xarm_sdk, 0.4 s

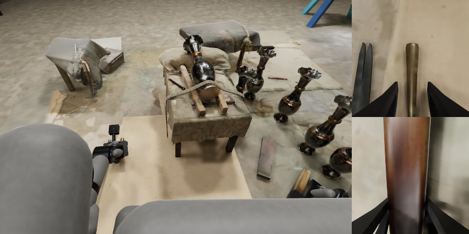R 263 -366 21, 25 1 -97, -69 -70 -19, 40. L 544 327 20, 64 6 -76, 10 -99 0, 35. Base. Camera 64 60 733, 69 0 -72, -1 -100 0
right.set_servo_cartesian([263.1, -365.8, 20.7, -168.9, -9.7, -46.3])
right.set_gripper_position(379)
left.set_servo_cartesian([544.5, 326.5, 19.6, 179.8, -40.4, 5.9])
left.set_gripper_position(332)
base.move(0.0, 0.0, 0.0)

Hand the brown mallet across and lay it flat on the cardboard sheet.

right.set_servo_cartesian([270.1, -371.3, 39.3, -163.5, -12.6, -34.9])
right.set_gripper_position(0)
left.set_servo_cartesian([540.4, 326.3, 58.2, 179.5, -41.0, 0.1])
left.set_gripper_position(341)
base.move(-0.1, -0.2, 0.0)
